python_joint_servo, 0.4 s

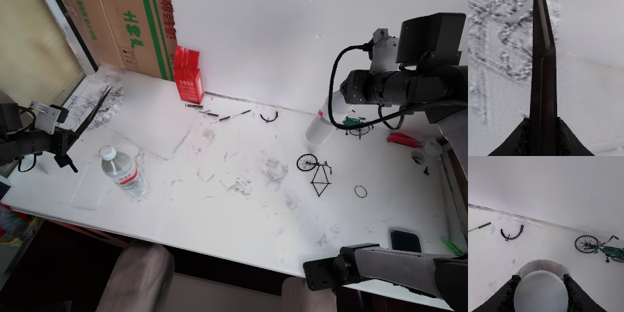R joints -1 79 91 -55 3 3, 371 -414 316, 72 -7 -69, -10 -100 -1, 32. L joints -2 109 66 -4 16 17, 485 330 67, 64 -32 -70, -44 -90 0, 20. Camera 23 -58 678, 47 -14 -87, -15 -99 7
right.servo_j([-0.020, 1.374, 1.581, -0.967, 0.055, 0.054])
right.gripper.move(0.032)
left.servo_j([-0.042, 1.906, 1.153, -0.062, 0.284, 0.296])
left.gripper.move(0.020)

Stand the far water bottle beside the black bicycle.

right.servo_j([0.157, 1.473, 1.626, -0.935, 0.076, 0.077])
right.gripper.move(0.000)
left.gripper.move(0.000)
